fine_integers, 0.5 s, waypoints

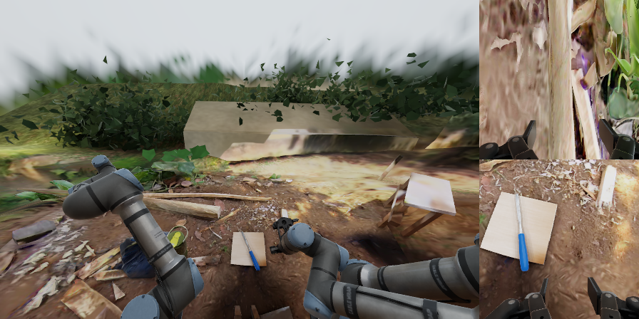R 280 -155 241, 20 0 -98, 26 -97 5, 51. L 678 806 53, 7 -1 -100, 98 -18 7, 78. Camera -61 52 1169, 69 0 -72, 4 -100 3
27997,-15455,24066,30732,4089,3073,5057,67768,80643,5306,23723,19763,712,7819

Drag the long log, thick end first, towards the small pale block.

27989,-15465,24056,30729,4086,3075,5007,68077,80799,-6051,23697,19777,706,7797
